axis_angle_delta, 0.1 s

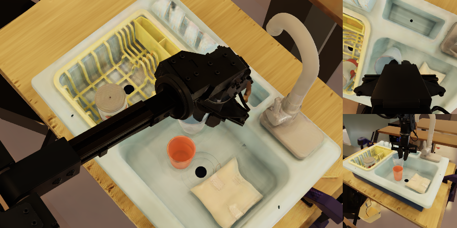R 336 -21 102, -1 8 -100, 34 -94 -8, 6. Camera 123 -168 733, 26 27 -93, 72 -70 0

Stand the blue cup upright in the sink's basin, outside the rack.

position: 0.0 0.0 -1.0; rotation: 0.48 0.87 0.13 1.8; gripper: 0.0
